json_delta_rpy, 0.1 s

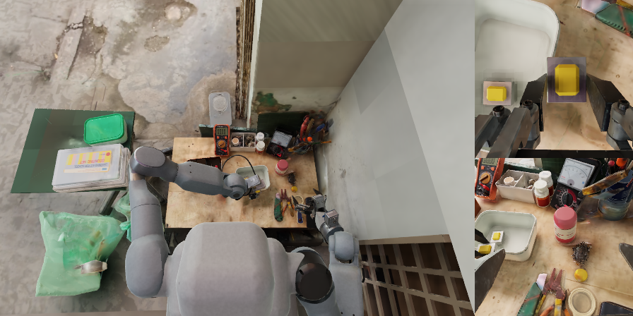R 295 -320 260, 78 25 -58, 29 -96 -2, 101. L 339 -131 101, 12 -38 -92, -95 -33 1, 34. Camera 60 -19 1337, 35 -1 -94, -2 -100 0

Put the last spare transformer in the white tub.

{"left": {"position": {"x": 13.1, "y": -3.0, "z": -0.1}, "rotation": {"roll": -0.3, "pitch": 0.0, "yaw": -0.5}, "grip": 0.00}}
